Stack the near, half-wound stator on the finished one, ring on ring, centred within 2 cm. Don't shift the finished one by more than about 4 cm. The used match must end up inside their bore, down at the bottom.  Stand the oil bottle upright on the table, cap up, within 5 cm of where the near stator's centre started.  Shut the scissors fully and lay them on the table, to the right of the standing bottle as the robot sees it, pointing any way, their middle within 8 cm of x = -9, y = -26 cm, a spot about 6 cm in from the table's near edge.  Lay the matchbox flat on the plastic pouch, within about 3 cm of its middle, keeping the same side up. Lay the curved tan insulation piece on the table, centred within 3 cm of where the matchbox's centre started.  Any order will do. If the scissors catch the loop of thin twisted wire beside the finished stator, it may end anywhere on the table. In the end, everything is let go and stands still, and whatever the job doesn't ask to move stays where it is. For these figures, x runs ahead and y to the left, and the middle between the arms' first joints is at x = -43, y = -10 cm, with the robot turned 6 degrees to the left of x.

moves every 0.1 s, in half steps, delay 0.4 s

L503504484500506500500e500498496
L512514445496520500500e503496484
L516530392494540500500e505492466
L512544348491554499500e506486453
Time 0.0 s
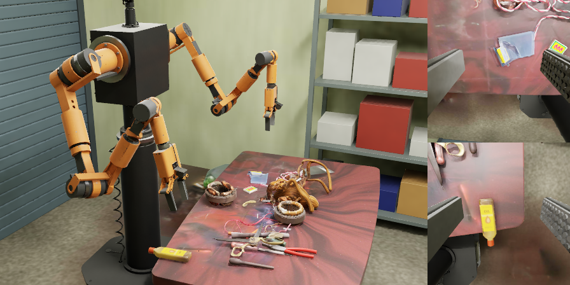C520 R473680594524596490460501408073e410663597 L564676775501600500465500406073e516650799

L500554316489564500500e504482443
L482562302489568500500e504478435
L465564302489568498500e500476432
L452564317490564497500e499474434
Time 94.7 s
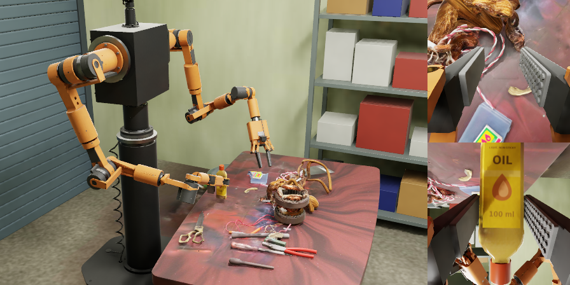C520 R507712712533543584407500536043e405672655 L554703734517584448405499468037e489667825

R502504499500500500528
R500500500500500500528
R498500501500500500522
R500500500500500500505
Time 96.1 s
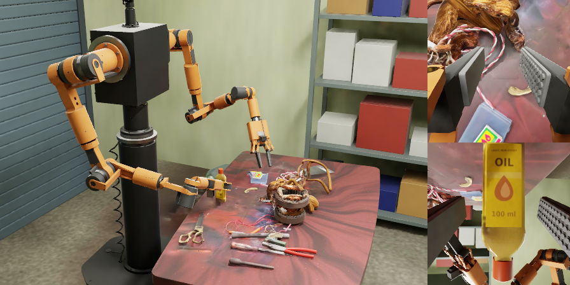C520 R507715711533543584407500536069e404672652 L554703734517584448405499468037e489667825

R495488487e491504482
R496484489
R497478492
R499482496
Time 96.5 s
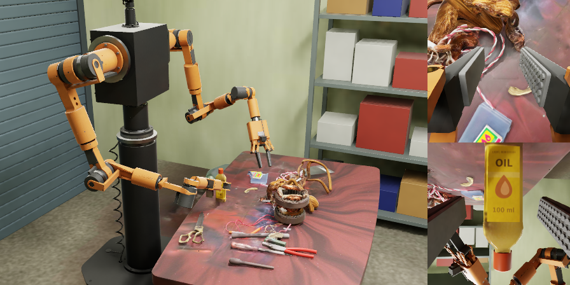C520 R506714709533543584407500536069e403673651 L554703734517584448405499468037e489667825

R499488498
R499494498
hold
hold
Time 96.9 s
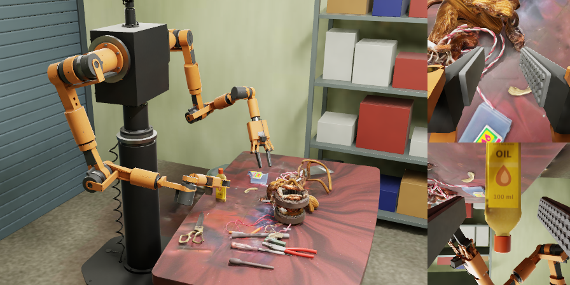C520 R505710707533543584407500536069e402673648 L554703734517584448405499468037e489667825

hold
R489476457502502499500e488504479
R461428384e470508436
R450424376497500499500e469506428
R471468440e485502465
R492498490
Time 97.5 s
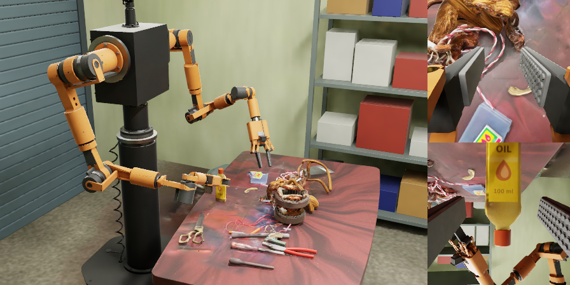C520 R505708705533543584407500537069e401673647 L554703734517584448405499468037e489667825

hold
hold
hold
hold
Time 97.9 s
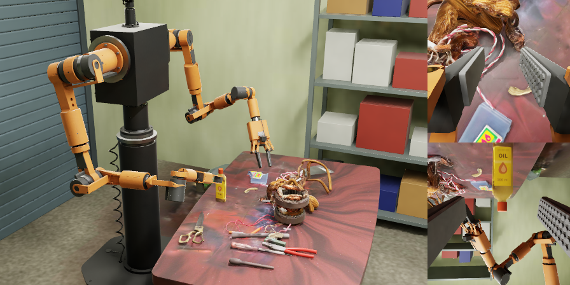C520 R498697687534543584407501537069e397674637 L554703734517584448405499468037e489667825

hold
hold
hold
hold
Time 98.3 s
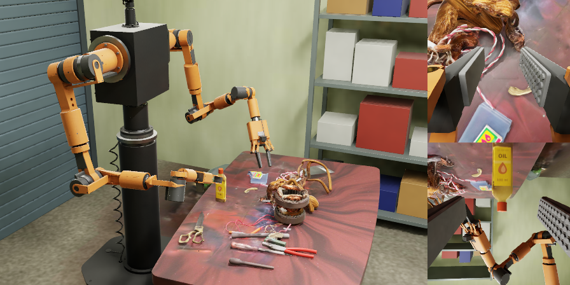C520 R498697687534543584407501537069e397674637 L554703734517584448405499468037e489667825

hold
hold
hold
hold
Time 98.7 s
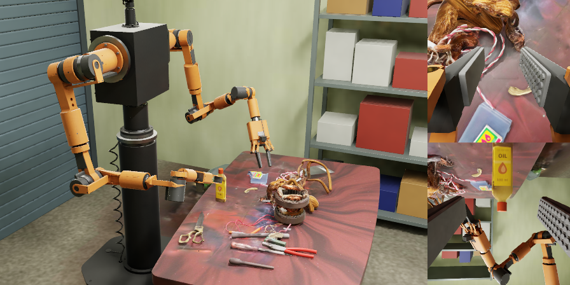C520 R498697687534543584407501537069e397674637 L554703734517584448405499468037e489667825

hold
hold
hold
hold
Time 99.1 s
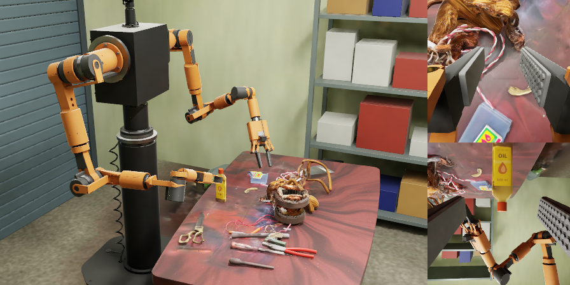C520 R498697687534543584407501537069e397674637 L554703734517584448405499468037e489667825

done
